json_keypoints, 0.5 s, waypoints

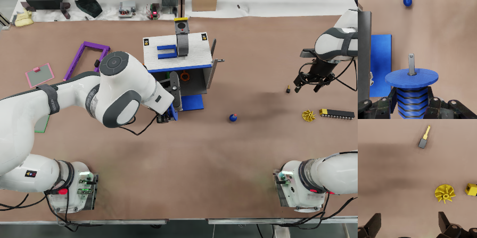R 371 -571 162, -34 1 -94, 4 -100 -2, 86. L 226 73 261, 3 -25 -97, -99 -10 0, 45. Camera -51 23 935, 35 0 -94, 0 -100 -1
{"right": {"points": [411.2, -572.1, 275.0, 368.3, -518.4, 163.3, 372.8, -624.1, 160.9]}, "left": {"points": [222.0, 102.9, 376.8, 193.5, 70.0, 260.4, 257.8, 76.6, 260.7]}}

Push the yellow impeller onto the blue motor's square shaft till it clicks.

{"right": {"points": [410.2, -626.2, 218.0, 354.0, -577.2, 110.1, 361.6, -682.8, 110.1]}, "left": {"points": [222.1, 102.9, 376.8, 213.6, 72.1, 260.5, 237.8, 74.6, 260.6]}}
